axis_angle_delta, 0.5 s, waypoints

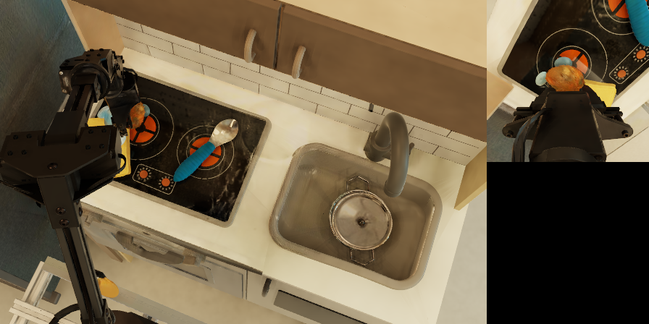R 318 163 126, 0 1 -100, -79 -61 -1, 27. Camera 27 -156 989, 31 13 -94, 37 -93 0

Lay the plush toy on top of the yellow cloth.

position: -3.5 2.4 -0.6; rotation: 0.02 -0.02 -1.00 12.8; gripper: 0.0
